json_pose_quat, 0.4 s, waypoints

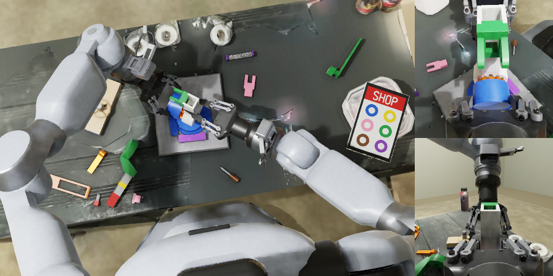R 415 -10 199, 59 76 -26, 79 -61 2, 30. L 442 25 122, -35 -45 -82, -80 61 0, 64. Camera 118 1 1500, 16 -3 -99, -18 -98 0
{"right": {"position": [0.415, -0.010, 0.199], "rotation": [0.263, -0.708, -0.355, -0.550], "gripper": 0.030}, "left": {"position": [0.442, 0.025, 0.122], "rotation": [0.270, 0.424, -0.854, 0.132], "gripper": 0.064}}

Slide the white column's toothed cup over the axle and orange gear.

{"right": {"position": [0.417, -0.009, 0.199], "rotation": [0.272, -0.708, -0.348, -0.551], "gripper": 0.000}, "left": {"position": [0.441, 0.025, 0.122], "rotation": [0.269, 0.425, -0.854, 0.134], "gripper": 0.022}}
